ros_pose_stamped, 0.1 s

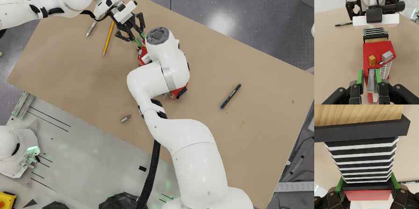R 499 -111 94, -12 -29 -95, 93 -36 -1, 71. L 596 84 116, -32 -82 -47, -93 37 0, 20. Camera 275 -137 1181, 11 6 -99, 43 -90 0
right_pose: {position: {x: 0.4988, y: -0.1106, z: 0.0944}, orientation: {x: 0.815, y: 0.558, z: -0.132, w: 0.087}}
right_gripper: {position: 0.0711}
left_pose: {position: {x: 0.5960, y: 0.0840, z: 0.1163}, orientation: {x: 0.482, y: -0.708, z: 0.290, w: 0.427}}
left_gripper: {position: 0.0205}

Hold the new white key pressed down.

right_pose: {position: {x: 0.5006, y: -0.1047, z: 0.0945}, orientation: {x: 0.815, y: 0.557, z: -0.131, w: 0.087}}
right_gripper: {position: 0.0318}
left_pose: {position: {x: 0.5961, y: 0.0840, z: 0.1162}, orientation: {x: 0.482, y: -0.708, z: 0.291, w: 0.427}}
left_gripper: {position: 0.0000}
